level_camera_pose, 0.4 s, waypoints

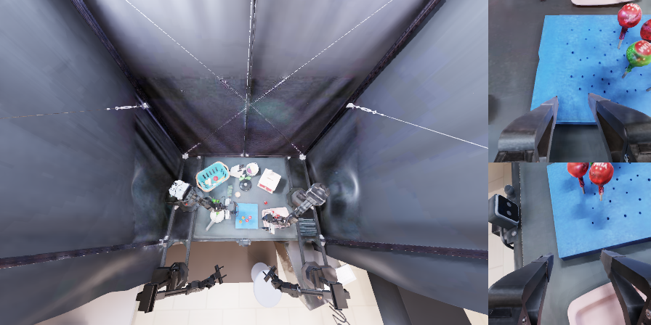R 166 1188 51, -80 60 -4, 15 27 95, 49. L -17 1200 165, 83 56 4, 4 0 -100, 32. Camera 1246, 3 90 44, 100 -3 0
R542797263420560496515527595049 L496800291583556504504500400032

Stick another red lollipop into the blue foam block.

R547794264434569470509546588050 L496804295581559503503501400031
